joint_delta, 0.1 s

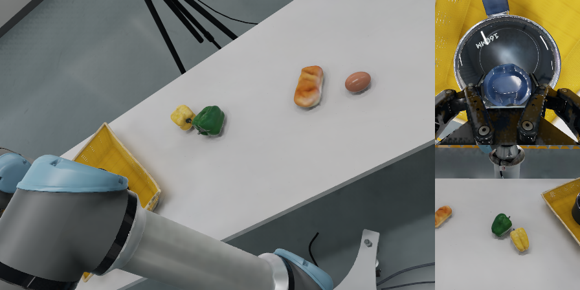R joints 168 -115 -78 -76 90 -6, 271 622 136, 0 0 -100, 100 -10 0, 62. Camera 150 -250 760, 34 54 -77, 22 -84 -50

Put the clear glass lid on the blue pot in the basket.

R500500500500500500527
